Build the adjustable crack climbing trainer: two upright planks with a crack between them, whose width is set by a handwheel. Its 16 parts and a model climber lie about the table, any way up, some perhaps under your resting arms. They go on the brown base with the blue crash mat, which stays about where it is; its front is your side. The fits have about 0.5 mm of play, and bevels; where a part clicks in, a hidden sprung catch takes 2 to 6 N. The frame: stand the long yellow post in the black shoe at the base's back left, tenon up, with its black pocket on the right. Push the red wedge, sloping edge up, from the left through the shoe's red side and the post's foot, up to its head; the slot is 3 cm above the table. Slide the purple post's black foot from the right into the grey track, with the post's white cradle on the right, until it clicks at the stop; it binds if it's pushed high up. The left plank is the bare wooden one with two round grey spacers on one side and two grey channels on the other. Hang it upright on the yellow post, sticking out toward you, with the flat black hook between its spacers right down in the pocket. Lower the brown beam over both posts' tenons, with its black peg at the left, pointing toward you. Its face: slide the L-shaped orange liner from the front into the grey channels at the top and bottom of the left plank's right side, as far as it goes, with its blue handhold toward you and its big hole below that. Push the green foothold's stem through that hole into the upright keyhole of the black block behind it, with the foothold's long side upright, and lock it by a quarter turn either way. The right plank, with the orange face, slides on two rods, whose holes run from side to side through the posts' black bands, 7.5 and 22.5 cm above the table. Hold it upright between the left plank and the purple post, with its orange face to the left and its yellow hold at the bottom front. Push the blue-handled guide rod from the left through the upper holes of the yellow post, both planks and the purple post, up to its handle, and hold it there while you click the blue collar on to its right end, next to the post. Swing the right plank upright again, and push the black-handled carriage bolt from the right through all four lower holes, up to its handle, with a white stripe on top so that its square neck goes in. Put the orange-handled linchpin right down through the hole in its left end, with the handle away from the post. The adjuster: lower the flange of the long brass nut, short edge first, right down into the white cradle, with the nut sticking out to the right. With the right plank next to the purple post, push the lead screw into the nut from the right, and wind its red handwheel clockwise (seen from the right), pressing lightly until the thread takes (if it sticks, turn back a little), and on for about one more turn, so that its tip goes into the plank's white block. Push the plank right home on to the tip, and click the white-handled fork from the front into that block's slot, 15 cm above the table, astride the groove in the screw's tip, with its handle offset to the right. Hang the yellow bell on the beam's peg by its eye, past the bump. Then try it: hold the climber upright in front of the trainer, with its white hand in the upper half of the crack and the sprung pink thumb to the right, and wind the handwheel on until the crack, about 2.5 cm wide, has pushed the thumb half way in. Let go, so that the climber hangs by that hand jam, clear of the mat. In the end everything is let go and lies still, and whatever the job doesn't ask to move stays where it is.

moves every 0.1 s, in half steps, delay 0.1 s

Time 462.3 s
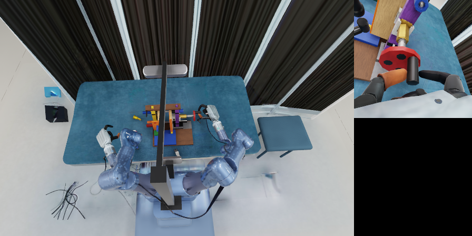C562 R534775407412544520496451587017e584725336 L400770372551549571429476567053e442726342

R493512510
R491512510
R492512508
R494510504
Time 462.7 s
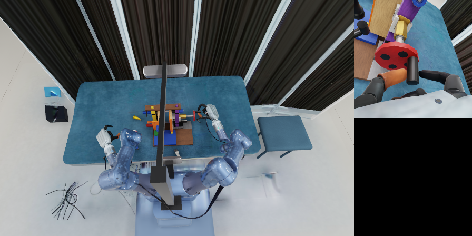C562 R534777409412544521496451587017e582726336 L400770372551549571429476567053e442726342

R494512502
R494514502
R494516502
R494518502
